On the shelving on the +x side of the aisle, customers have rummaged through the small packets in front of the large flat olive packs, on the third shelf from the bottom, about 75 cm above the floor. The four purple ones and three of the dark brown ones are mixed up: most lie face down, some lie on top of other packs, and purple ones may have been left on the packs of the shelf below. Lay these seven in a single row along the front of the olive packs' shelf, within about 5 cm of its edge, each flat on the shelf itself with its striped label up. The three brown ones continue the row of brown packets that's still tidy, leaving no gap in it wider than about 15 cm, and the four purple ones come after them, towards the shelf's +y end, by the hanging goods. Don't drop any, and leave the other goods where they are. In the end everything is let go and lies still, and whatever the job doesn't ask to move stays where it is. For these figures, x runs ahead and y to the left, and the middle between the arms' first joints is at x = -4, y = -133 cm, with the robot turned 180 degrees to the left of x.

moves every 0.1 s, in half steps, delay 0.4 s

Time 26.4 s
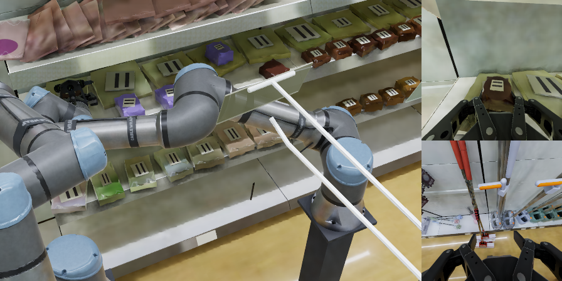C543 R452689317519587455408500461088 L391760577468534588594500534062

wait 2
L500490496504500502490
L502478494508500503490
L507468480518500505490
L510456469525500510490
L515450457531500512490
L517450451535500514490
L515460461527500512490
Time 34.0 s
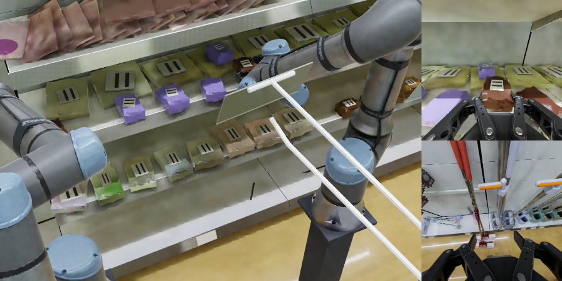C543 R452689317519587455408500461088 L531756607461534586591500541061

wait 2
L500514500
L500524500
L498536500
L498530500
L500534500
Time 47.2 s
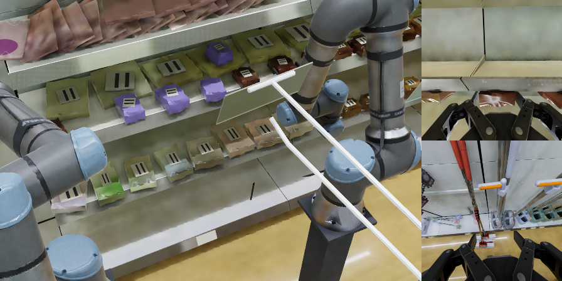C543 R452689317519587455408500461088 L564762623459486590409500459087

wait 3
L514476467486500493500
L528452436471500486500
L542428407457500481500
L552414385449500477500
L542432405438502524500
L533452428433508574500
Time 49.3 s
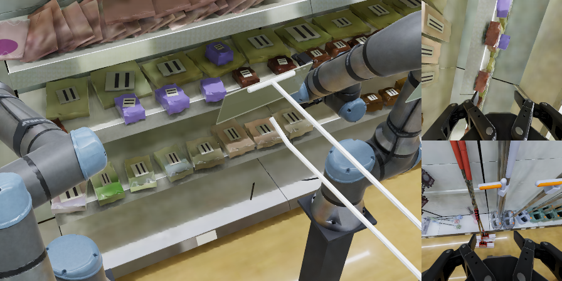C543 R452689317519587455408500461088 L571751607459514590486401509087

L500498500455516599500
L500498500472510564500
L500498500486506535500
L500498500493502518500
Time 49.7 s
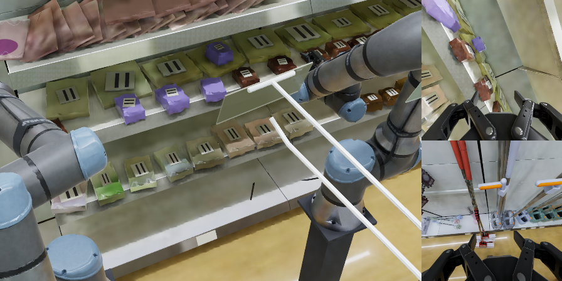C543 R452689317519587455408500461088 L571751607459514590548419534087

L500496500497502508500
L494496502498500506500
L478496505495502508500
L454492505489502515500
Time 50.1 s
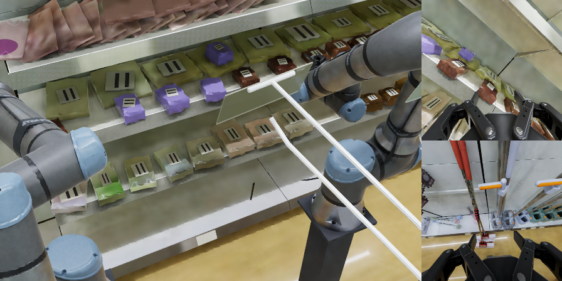C543 R452689317519587455408500461088 L571751607460514590568439540087

L423486507484504523500
L394480503478506533500
L368474495475508538500
L349466484473508544500
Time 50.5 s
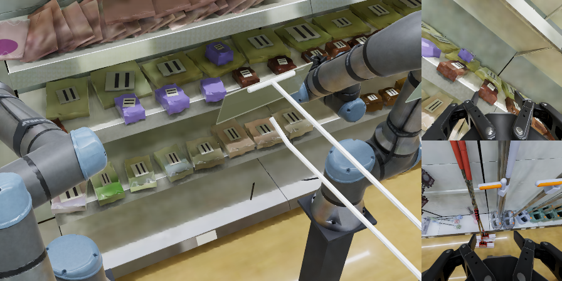C543 R452689317519587455408500461088 L569751607460515590571443541087

L338458469473510548500
L335450453473510550500
L338442439475510550500
L346436428479510549500
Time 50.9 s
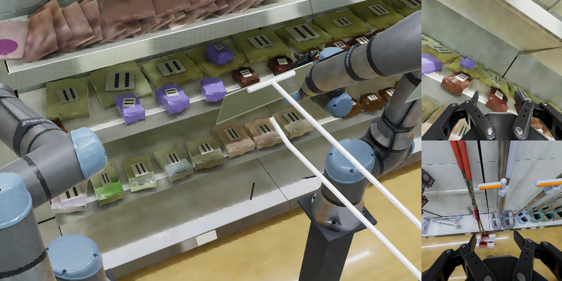C543 R452689317519587455408500461088 L557749607460518590578456544087

L363434421483510545500
L383436422485508541500
L406442430490508535500
L433454445492506528500
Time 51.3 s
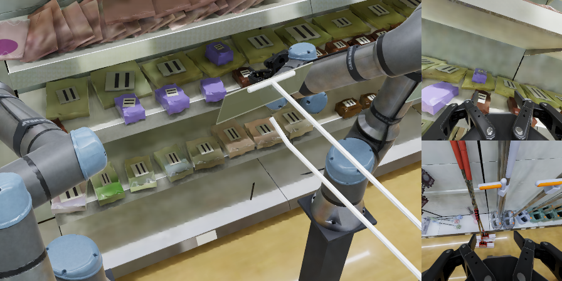C543 R452689317519587455408500461088 L535743601460520589588481544087

L456468463497504518500
L475480478497502510500
L487488489
L494492494
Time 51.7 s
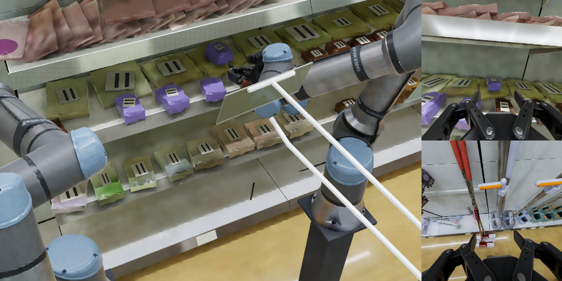C543 R452689317519587455408500461088 L523737593460518590591495542087

L496494498
L498496498
L498496500
hold
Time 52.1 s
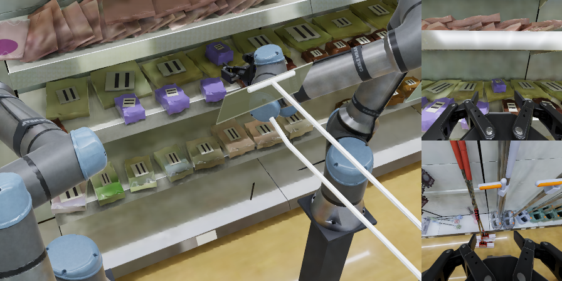C543 R452689317519587455408500461088 L521735590460518590591499541087

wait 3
L492508497500502502500
L475538486496508500500
L452574471494514500500
L433602451496522500500
L424612433504524500500
L427602425510522503500
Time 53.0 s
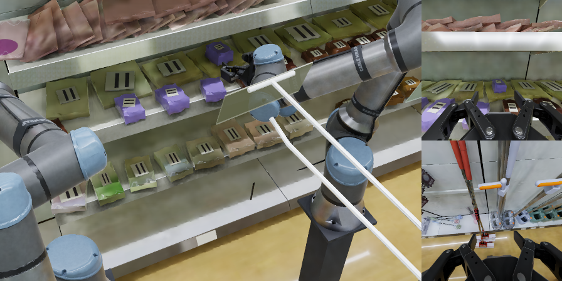C543 R452689317519587455408500461088 L519736590461518590592500540087

L441578430514518503500
L459550449512510503500
L476528466510506503500
L489514481506502500500
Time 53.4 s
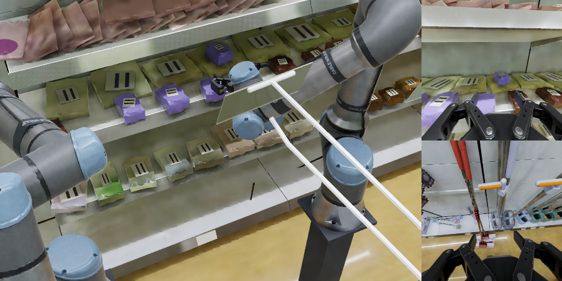C543 R452689317519587455408500461088 L511748583470519593595500531087

L495506492
L498502496
hold
hold
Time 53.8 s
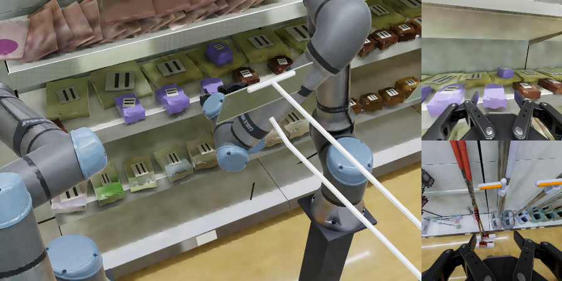C543 R452689317519587455408500461088 L507753578473514595596500528087

hold
L497508508
L497516518
L494524526
L494530532
L492532536
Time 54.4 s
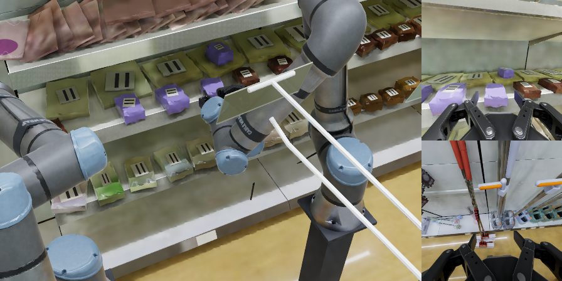C543 R452689317519587455408500461088 L507753578473514595596500528087

L494528530
L494528532
L494528532
L494530534
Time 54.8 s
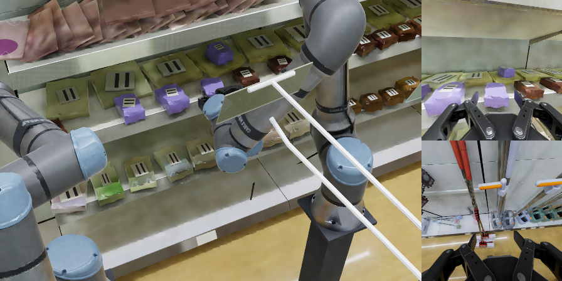C543 R452689317519587455408500461088 L506756581473514595596500528087

L492532536
L492532536
L492526530500502500500
L495518522500502500460
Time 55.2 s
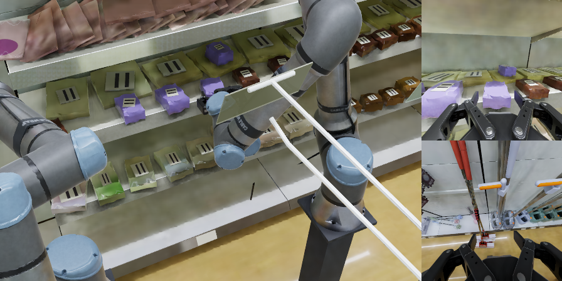C543 R452689317519587455408500461088 L505760585473514595596500528087

L497512514500502500460
L499506508500502500460
L500504504
L500502502500500500460
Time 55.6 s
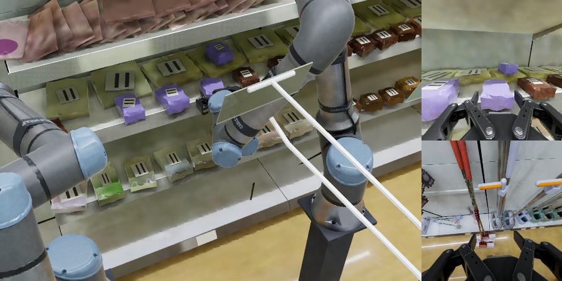C543 R452689317519587455408500461088 L504763589473514595596500527087

L500502502500500500460
L500500502500500500460
L500500502500500500460
hold
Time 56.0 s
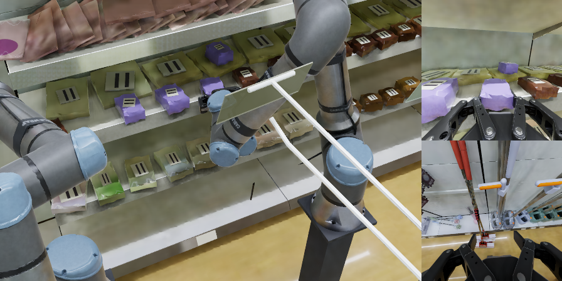C543 R452689317519587455408500461088 L504763589474514595596500527064

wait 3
L500460500
L500420500
L500382500
L500358500
L502344500
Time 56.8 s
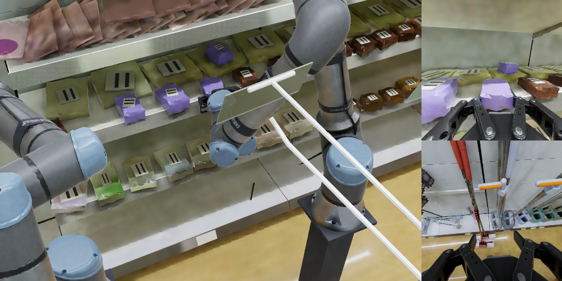C543 R452689317519587455408500461088 L504763590474514595596500527064

L502338500
L502374500
L502412498
L502450498
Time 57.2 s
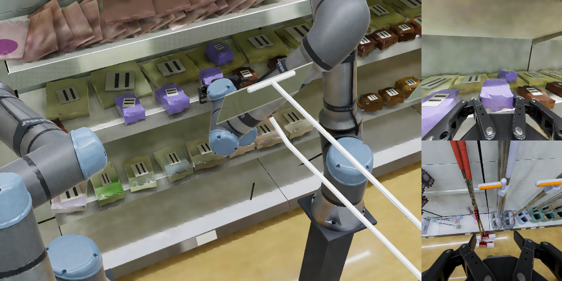C543 R452689317519587455408500461088 L503749590474514595596500527064

L502474498
L502488500
L500494500
L500496500
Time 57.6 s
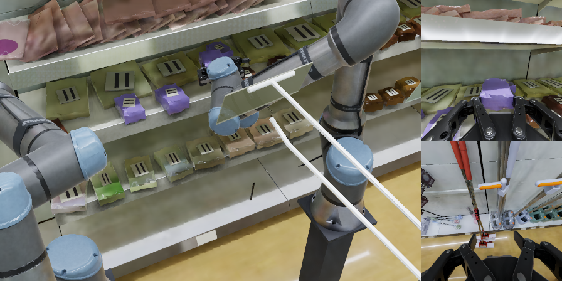C543 R452689317519587455408500461088 L504735590474514595596499527064

hold
hold
L490496497500498498490
L460494493503496490490
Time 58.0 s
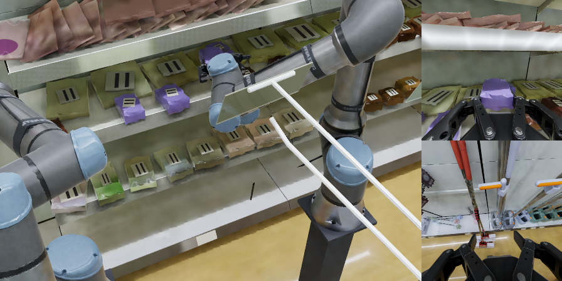C543 R452689317519587455408500461088 L504734590473514595596500527064

L415492486506492476490
L359494475511488461490
L304498461516484445490
L259506444520480433490
L303508451518484445490
L282520437520482437490
L267534422525480431490
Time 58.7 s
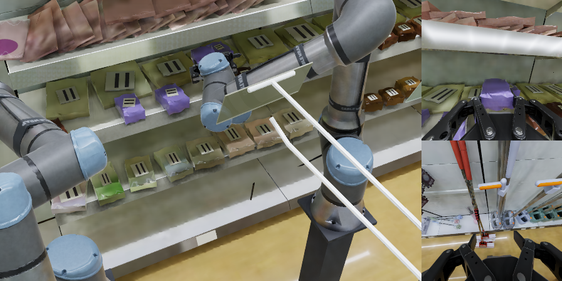C543 R452689317519587455408500461088 L492733588472514595595488530064

L312530435520484445490
L293544418522482437490
L284558405524480433490
L273574391529478428490
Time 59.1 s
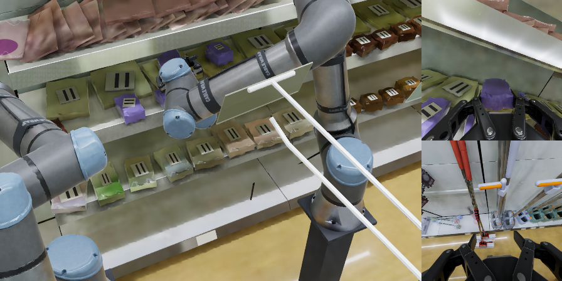C543 R452689317519587455408500461088 L466734581468514594586462535064

L322562410524482441490
L334568409524482443490
L354568412521484449490
L369566417521486453490
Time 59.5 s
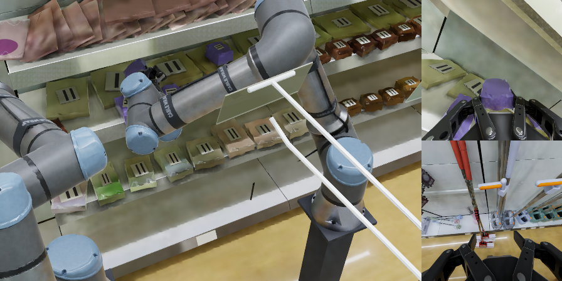C543 R452689317519587455408500461088 L440739571465514592569437536064

L398556431516488463490
L433540451512492475490
L460524471507496484490
L479514485503498492490
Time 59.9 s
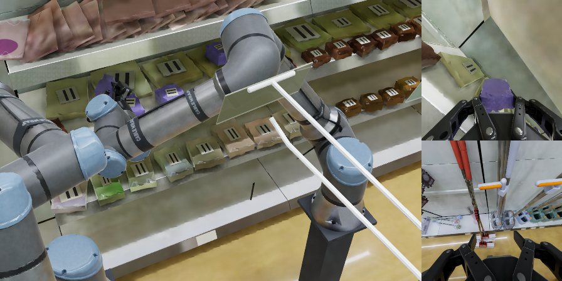C543 R452689317519587455408500461088 L420747561461514591550420534064

L491508491
L496504496
L498504496
L498504498
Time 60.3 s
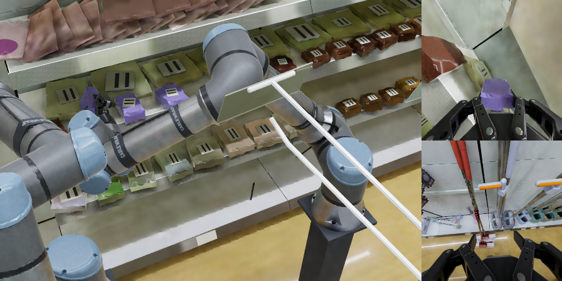C543 R452689317519587455408500461088 L412751555460514590540414531064

L498504498
L498502498
hold
hold
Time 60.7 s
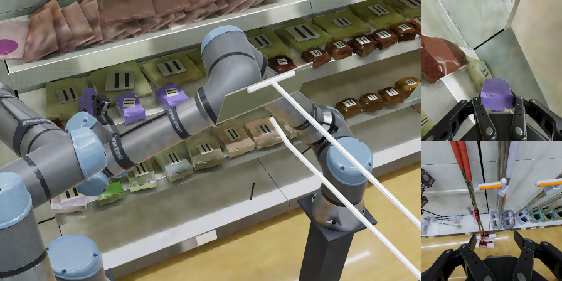C543 R452689317519587455408500461088 L411752555460514590539414531064

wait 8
L502500500521494457490
L502500500540486414490
L502500500557480373490
L502500500568476346490
L502498500575474333490
L500496500578474327490
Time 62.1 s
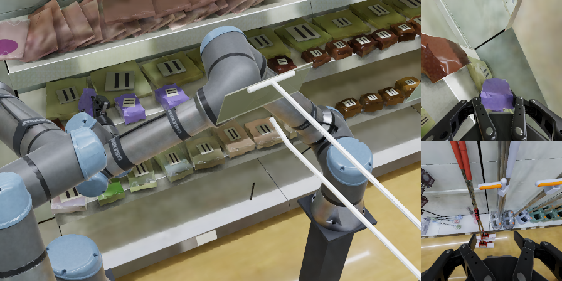C543 R452689317519587455408500461088 L411752555460514590525407526064

L500496500580472321490
L500496500582472315490
L500496500587470309490
L500496500589470303490
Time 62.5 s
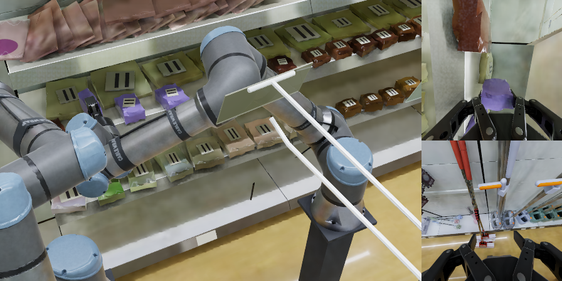C543 R452689317519587455408500461088 L411753555460514590471404502064

L500508500585480343490
L500520502580488385490
L502524502569494422490
L502530502565498456490
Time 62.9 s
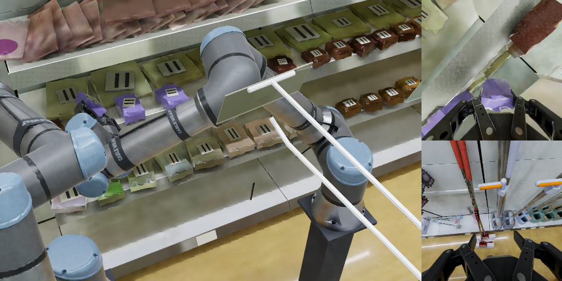C543 R452689317519587455408500461088 L411752555460514590421444474064

L500534500558500478490
L506528500551502493490
L508524501546504503490
L512526503536504506490
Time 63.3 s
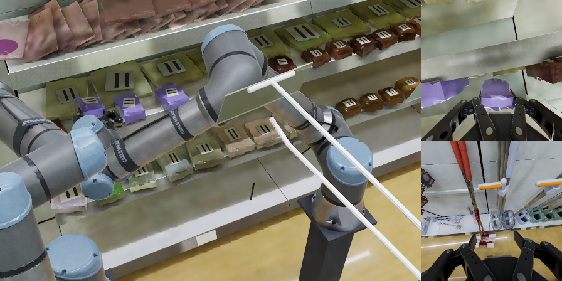C543 R452689317519587455408500461088 L410755555458506591409491459064

L512530503528504506490
L514524503520504505490
L514520505512502503524
L510512505506502500524
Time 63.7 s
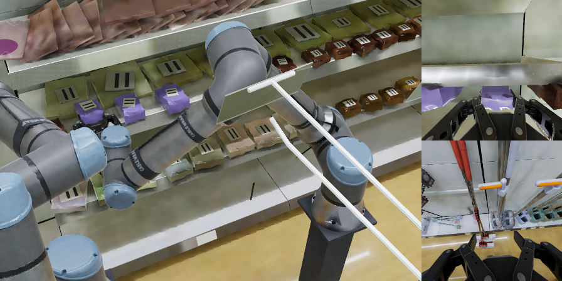C543 R452689317519587455408500461088 L409759554458495591409498458064

L506506504504500500524
L504504502502500500524
L504502502500500500521
hold
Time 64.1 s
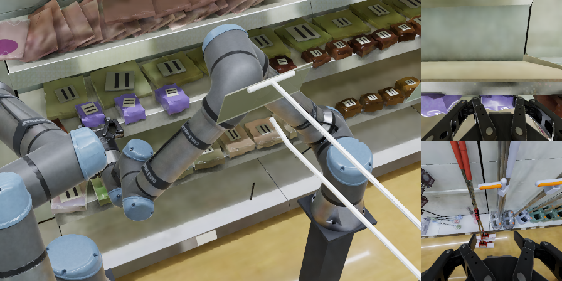C543 R452689317519587455408500461088 L411761554459487590409500459064

hold
hold
hold
hold
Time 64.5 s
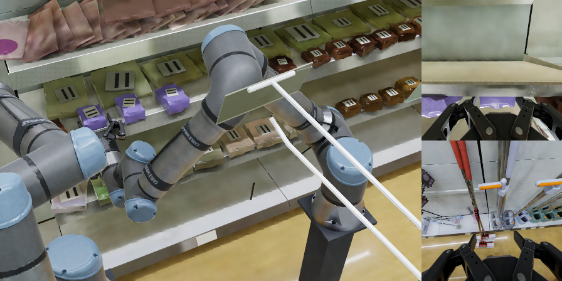C543 R452689317519587455408500461088 L411762554459486590409500459088

hold
hold
hold
L496474500492500495500
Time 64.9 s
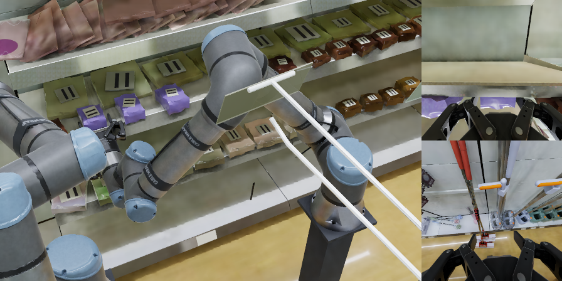C543 R452689317519587455408500461088 L411762555459487590409500459088

L498456500486500493500
L496436500479500491500
L500420500475500488500
L498412498473500488500
L502406498471500488500
L502396498469500486500
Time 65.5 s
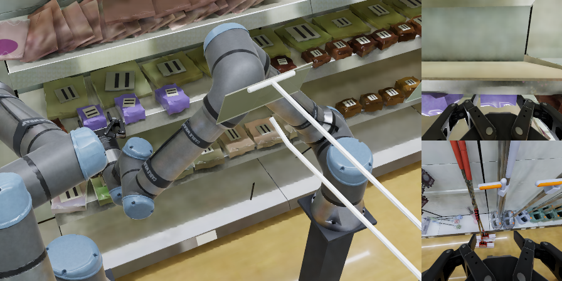C543 R452689317519587455408500461088 L411758555459492591409500459088

L504400498469500486500
L504420498458504531500
L504444498445510573500
L504468500434516614500
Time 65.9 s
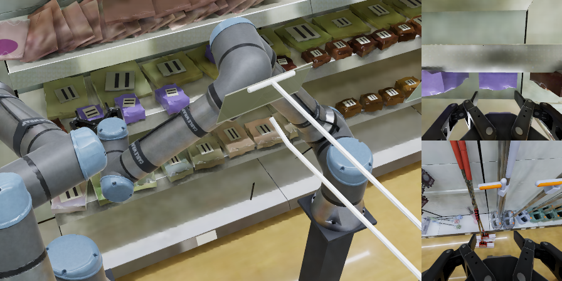C543 R452689317519587455408500461088 L411748555459504591409500459088

L500486500428520642500
L498496500425524657500
L498502500423526669500
L498504498420528675500
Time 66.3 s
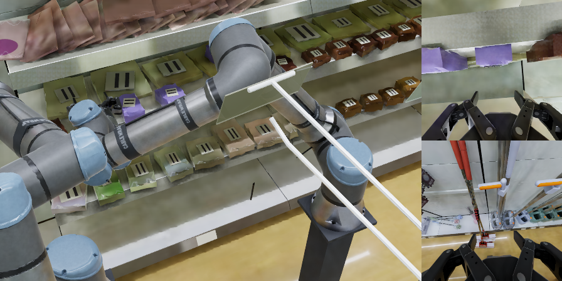C543 R452689317519587455408500461088 L411741555459512590410479462088

L498504498418528681500
L498504498418528685500
L498504498415530691500
L498504498413530695500
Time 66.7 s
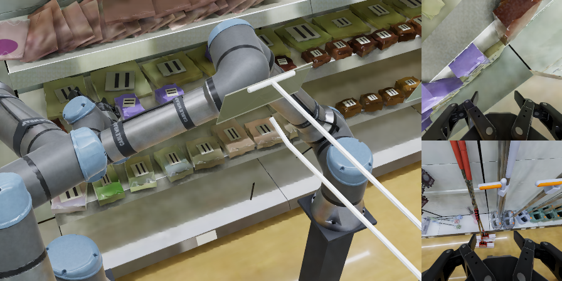C543 R452689317519587455408500461088 L411739555459514590443419487088

L498504498411530699500
L498506498410530702500
L498506498408532706500
L498506498406532710500
